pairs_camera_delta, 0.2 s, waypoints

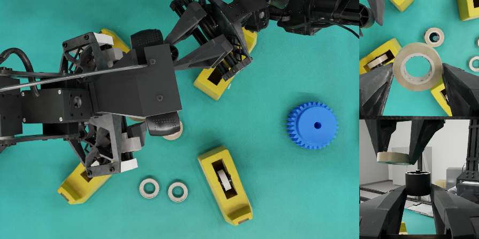R -13 -92 491, -75 53 -39, -58 -81 3, 22. L -58 -20 446, 39 -5 92, 20 98 -3, 47. Camera 722, 0 -2 -100

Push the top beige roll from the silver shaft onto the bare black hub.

R: position x=+0 y=+0 z=+0 grip=-22 | L: position x=+30 y=-46 z=-20 rotation rx=+0.5 ry=+1.0 rz=-1.6 grip=-45
